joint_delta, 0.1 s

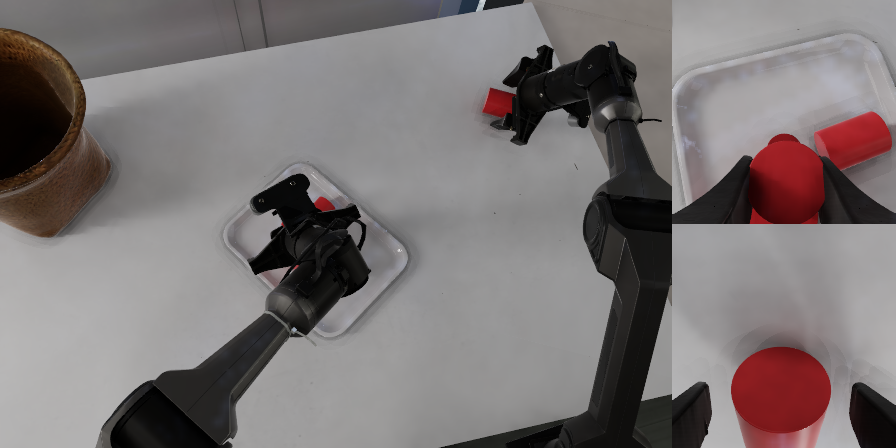R joints -16 147 -125 28 57 86, 571 -403 31, 40 26 -88, -84 48 -24, 74. L joints -52 126 -97 35 57 -91, 394 -1 91, 54 18 -82, 32 -95 0, 34. Camera 83 -1 901, 35 -7 -93, -20 -98 0

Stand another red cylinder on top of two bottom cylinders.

R500500500500500500497 L500500500500500500466
